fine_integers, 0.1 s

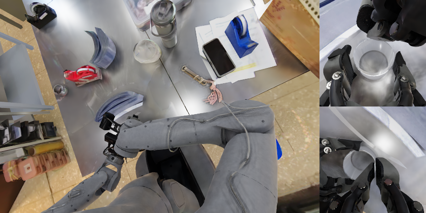R 293 -53 53, 32 29 -90, 67 -74 0, 2. L 273 -32 28, 66 -65 -37, -71 -71 0, 64. Camera 197 -310 682, 16 16 -97, -43 -88 -21
29271,-5272,5301,-27262,-10500,-6106,157,27254,-3178,2831,21232,-8800,14401,6415

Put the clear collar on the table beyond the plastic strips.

29249,-5285,6056,-27254,-10496,-6116,0,27254,-3179,2833,21251,-8812,14379,4984
